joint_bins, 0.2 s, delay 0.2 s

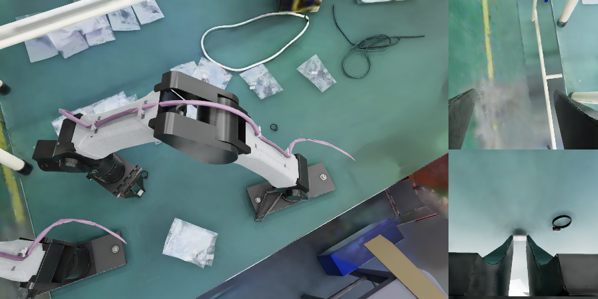R joints 68 128 96 -61 0 33, 120 99 15, -2 -4 -100, 59 -81 2, 14. L joints 60 94 106 -64 46 44, 276 534 320, 84 2 -55, 1 -100 -2, 87. Camera -113 -37 709, 36 -14 -92, -33 -94 1

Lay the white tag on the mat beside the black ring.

128 129 127 130 128 128 23 128 128 128 128 128 128 255
